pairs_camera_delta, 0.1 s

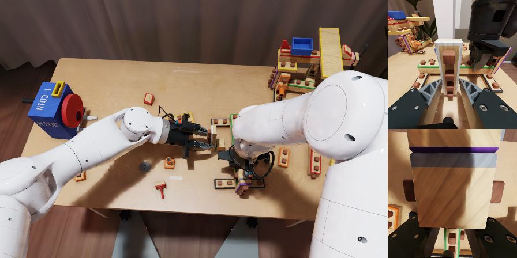R 145 121 832, 0 47 88, -100 1 -1, 31. L 55 38 843, 90 18 39, 2 89 -46, 31. Camera 829, 0 -47 -88

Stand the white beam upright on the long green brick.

R: position x=+0 y=+0 z=+0 grip=-31 | L: position x=+2 y=+9 z=-3 rotation rx=-0.1 ry=-0.1 rz=+0.3 grip=-31
